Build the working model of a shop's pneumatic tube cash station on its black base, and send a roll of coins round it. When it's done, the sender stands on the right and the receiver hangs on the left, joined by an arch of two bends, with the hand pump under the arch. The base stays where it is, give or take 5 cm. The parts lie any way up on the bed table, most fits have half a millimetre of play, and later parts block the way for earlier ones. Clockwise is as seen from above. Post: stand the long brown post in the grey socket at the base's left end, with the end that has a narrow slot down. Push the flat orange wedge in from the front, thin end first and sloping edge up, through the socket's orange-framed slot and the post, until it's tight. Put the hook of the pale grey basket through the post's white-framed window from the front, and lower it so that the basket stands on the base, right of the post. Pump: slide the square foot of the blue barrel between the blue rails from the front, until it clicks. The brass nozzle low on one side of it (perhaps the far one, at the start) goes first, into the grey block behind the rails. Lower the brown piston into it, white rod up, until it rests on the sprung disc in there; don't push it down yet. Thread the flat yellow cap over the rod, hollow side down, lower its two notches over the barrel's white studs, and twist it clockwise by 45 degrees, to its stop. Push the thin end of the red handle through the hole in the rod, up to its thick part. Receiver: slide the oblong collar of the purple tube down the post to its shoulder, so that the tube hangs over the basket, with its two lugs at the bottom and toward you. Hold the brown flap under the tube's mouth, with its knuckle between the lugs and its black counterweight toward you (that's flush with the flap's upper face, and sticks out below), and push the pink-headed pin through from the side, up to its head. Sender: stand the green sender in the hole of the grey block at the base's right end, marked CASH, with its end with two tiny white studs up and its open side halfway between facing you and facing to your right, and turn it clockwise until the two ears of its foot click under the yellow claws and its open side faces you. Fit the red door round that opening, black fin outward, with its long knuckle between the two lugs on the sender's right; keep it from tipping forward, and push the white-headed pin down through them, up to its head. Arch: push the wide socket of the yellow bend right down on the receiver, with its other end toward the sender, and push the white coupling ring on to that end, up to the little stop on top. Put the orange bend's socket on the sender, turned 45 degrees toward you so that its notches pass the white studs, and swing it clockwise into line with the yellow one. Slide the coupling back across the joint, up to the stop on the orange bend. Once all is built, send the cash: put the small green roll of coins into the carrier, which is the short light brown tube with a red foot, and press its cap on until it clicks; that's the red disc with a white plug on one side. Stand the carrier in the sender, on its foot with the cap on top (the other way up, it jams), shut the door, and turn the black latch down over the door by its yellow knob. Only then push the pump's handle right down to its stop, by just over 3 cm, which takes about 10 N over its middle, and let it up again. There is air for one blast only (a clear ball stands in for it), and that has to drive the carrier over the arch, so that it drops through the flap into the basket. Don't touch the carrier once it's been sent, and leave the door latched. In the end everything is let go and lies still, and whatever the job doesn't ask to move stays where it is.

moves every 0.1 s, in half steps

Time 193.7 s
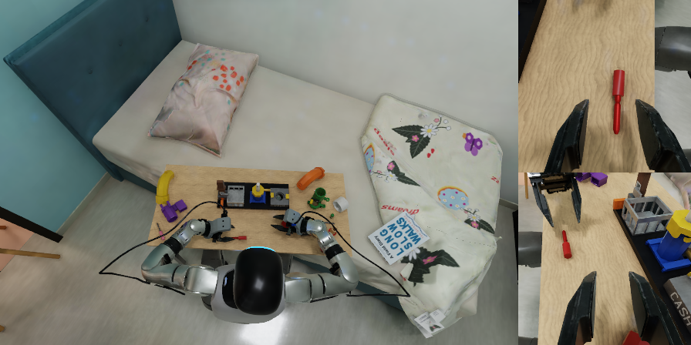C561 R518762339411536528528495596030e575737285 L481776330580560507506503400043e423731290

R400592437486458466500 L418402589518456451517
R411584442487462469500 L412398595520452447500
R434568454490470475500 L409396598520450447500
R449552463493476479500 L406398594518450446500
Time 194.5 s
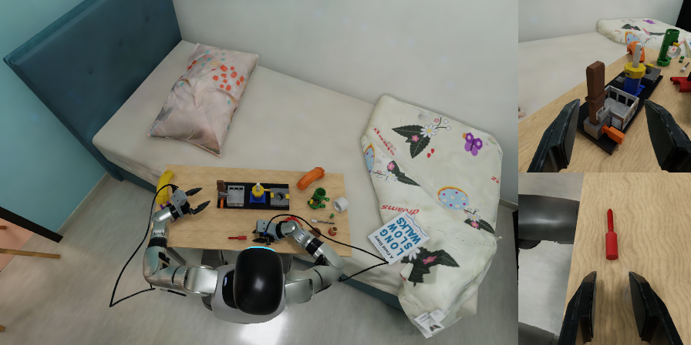C561 R499779328418557499500502600030e567745296 L454745360581504559559502419059e424733288

R492502494 L468472524503484486500
R492500494 L481486511501492494500
R496500496 L492494503
R496500496 L493496501
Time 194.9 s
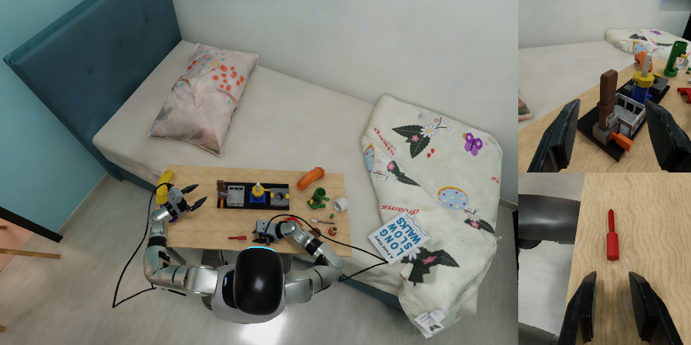C561 R499779328418557499500502600030e567745296 L451743362578501562562501422059e424733289

R495500497 L494496504
R495500497 L494496504
R495500497 L495496502
R495498497 L495496502
R496500496 L496496500
R495498497 L496496500
R495498497 L496496500
R497498496 L496496500
R497498496 L495496502
R496498498 L495498502
R482508500 L493498501
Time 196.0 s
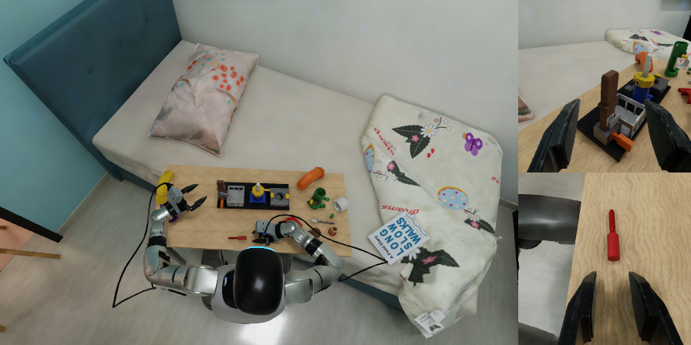C561 R498779328417556498499502600030e566746296 L451743362578500562562501422059e424733289

R467518504503498499500 L495496502
R463524506 L496496500
R469526505 L496496500
R472524502 L496496500
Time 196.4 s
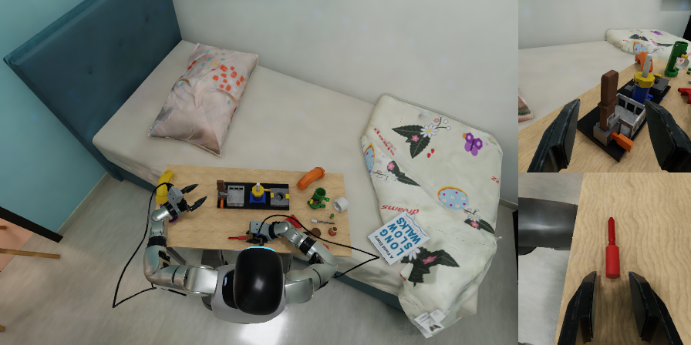C561 R492783328417556498499501600030e562749298 L451743362578500562562501422059e424733289

R471524499 L495496502
R482516500503498499470 L495496502
R491508500503498499470 L495498502
R497500501503498499485 L495498502
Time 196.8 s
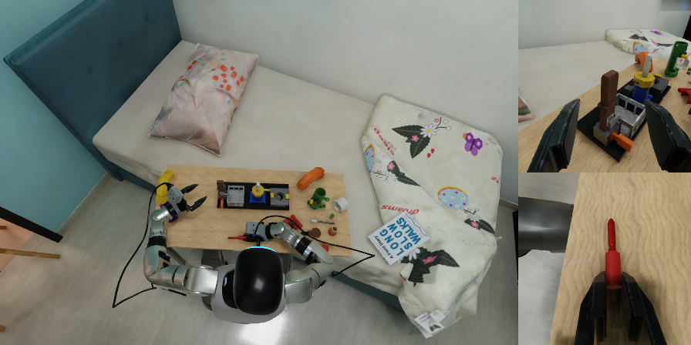C561 R490785329418557499499500600013e560751299 L451743362578500562562501422059e424733289

R496500498501498498487 L495496502
R497500496500498500487 L496496500
R497500496500498500487 L496496500
R497500496 L496496500
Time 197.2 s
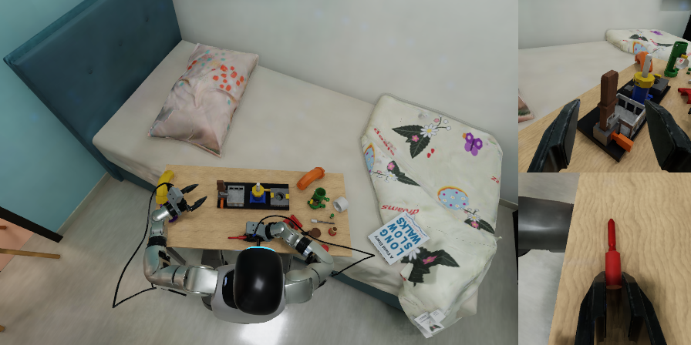C561 R489785329418557499499500600013e560750299 L451743362578500562562501422059e424733289

L495496502
R496500498 L495498502
L495498502
R496500498 L495496502
R497500496 L496496500
R496500498 L496496500
L496496500
L495496502
L495496502
L496498500
L496498500
L496498500
R500472500499502502490 L496498500
R502446501496506504490 L496498500
R507430513482530522490 L496498500
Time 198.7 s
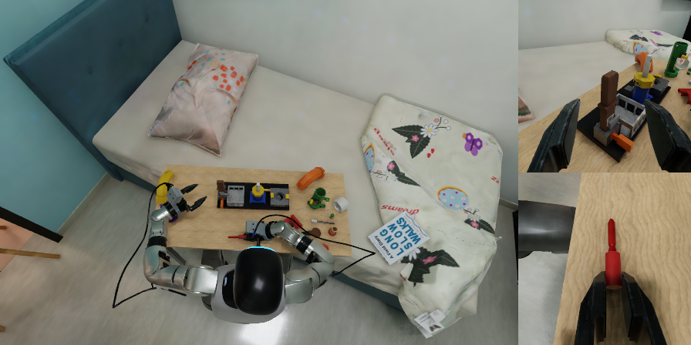C561 R490781329417556500502502600014e561750299 L451742362578500562562501422059e424733289

R511430523470552538490 L496498500
R517434533459568551490 L496498500
R517432542456576556490 L496498500
R522432546454580560490
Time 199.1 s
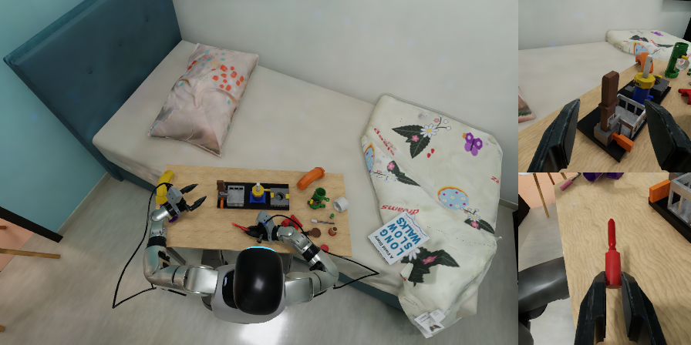C561 R493772334410535526538532587014e563753289 L451742362578500563563501422059e424733289

R524430546454582560490
R525432544454582560490
R525430544456580561490e453548441
R528434543457580559490e434552449
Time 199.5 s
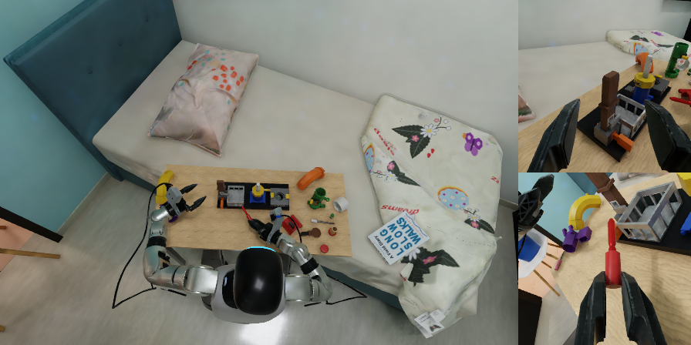C561 R496763341424518562555569547014e558761279 L451742362578500563563501422059e424733289

R531440540456580556490
R530450533460570549490
R525458526462560544490
R517474529474540530490
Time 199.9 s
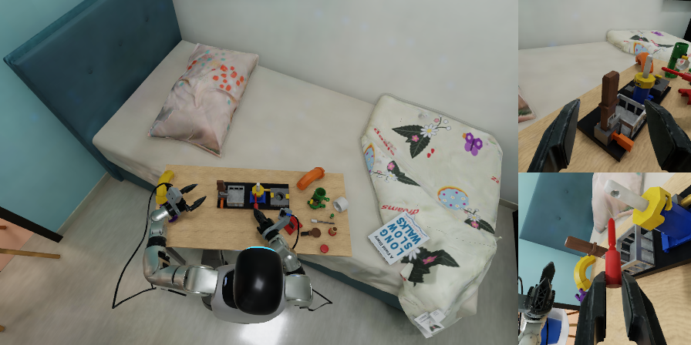C561 R501754349452517586543590506014e544767275 L451742362578500563563501422059e424733289

R505486534485522517490
R500498522493508505490
R496506507494502504490
R496506496
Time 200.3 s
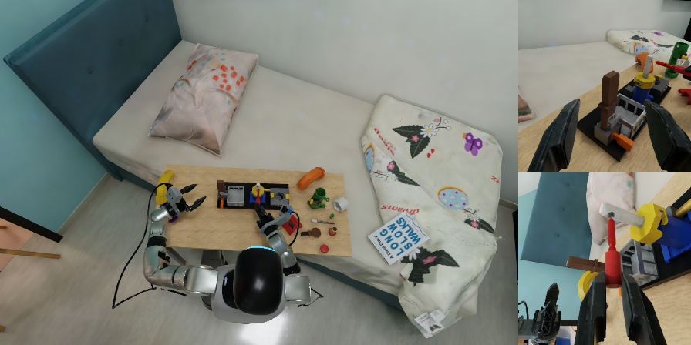C561 R502752353458519589540592499013e540768279 L451742362578500563563501422059e424733289

R494502495
R494500495
R492500494
R492500494
R492500494
R492500494
R492500494
R492500494
R492500494
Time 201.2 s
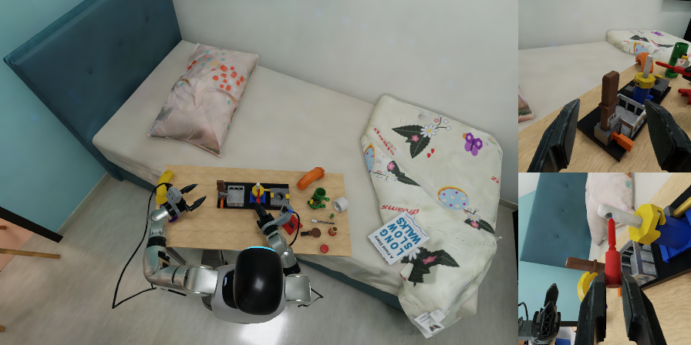C561 R503753353458520589540592498013e540768278 L451742362578500563563501422059e424733289

R491500496
R493498496
R495498497
R496498498
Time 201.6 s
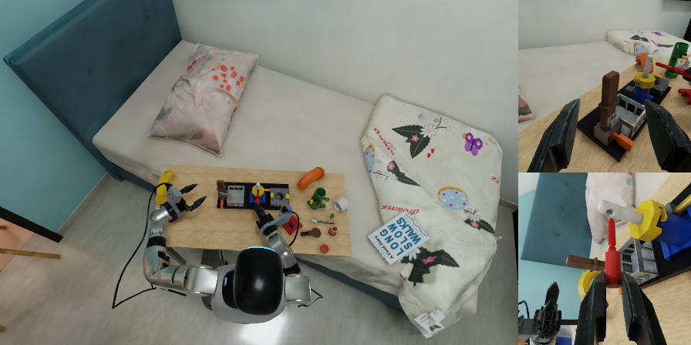C561 R502753352457520588539592498014e540768278 L451742362578500563563501422059e424733289

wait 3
R499498497
R501498498
R502498501
R502500505
R503500508
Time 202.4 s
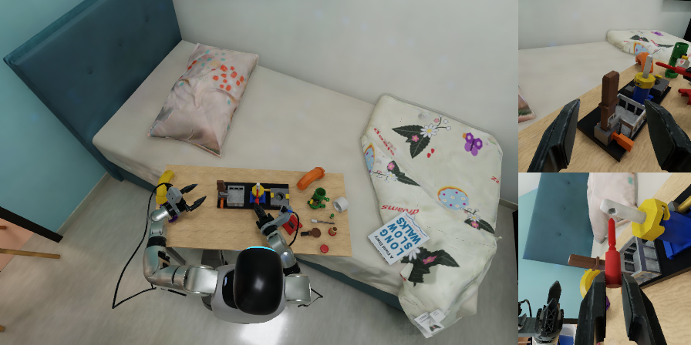C561 R502752353457519588538592499014e540768278 L451742362578500563563501422059e424733289

R503502508
R503502508
R503502508
R501502507
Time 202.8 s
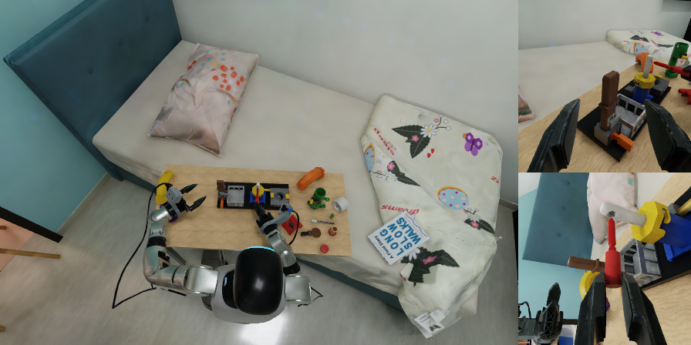C561 R502752354457519588538592499014e540768279 L451742362578500563563501422059e424733289

R503502504
hold
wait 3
R502500505
R501500507
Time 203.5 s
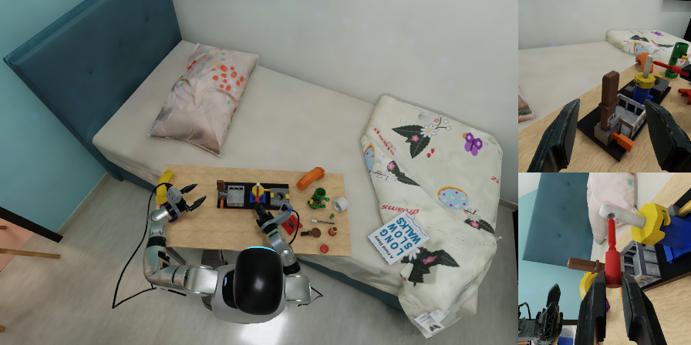C561 R502752354457519588538592499014e540768280 L451742362578500563563501422059e424733289

R500502509
R500502509
R502500510
R506498510
